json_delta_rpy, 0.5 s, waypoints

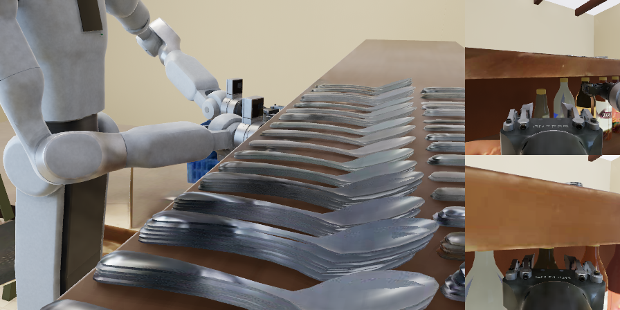R 647 -58 241, 90 -43 7, -43 -90 0, 52. L 498 231 230, 85 -52 7, -52 -85 0, 51. Camera 698 -879 494, -29 91 -31, 95 31 0

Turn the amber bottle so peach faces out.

{"right": {"position": {"x": 17.9, "y": -2.2, "z": 3.5}, "rotation": {"roll": -0.2, "pitch": -0.1, "yaw": -3.8}, "grip": 0.00}, "left": {"position": {"x": 0.1, "y": 0.1, "z": 0.0}, "rotation": {"roll": 0.0, "pitch": 0.1, "yaw": -0.5}}}
